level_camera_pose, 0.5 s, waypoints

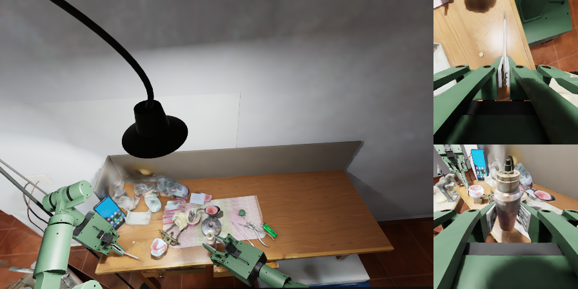R -33 785 290, -67 51 54, 64 1 77, 36. L -396 873 288, 28 96 -9, -29 0 -96, 5. Base. Camera 903, -1 70 71, 100 1 0
R492696322433551554564501577036 L401718322528596491471500404005 B500500500

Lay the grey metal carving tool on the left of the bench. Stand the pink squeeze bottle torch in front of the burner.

R489696322432550554562500578029 L401718322528596491471500404000
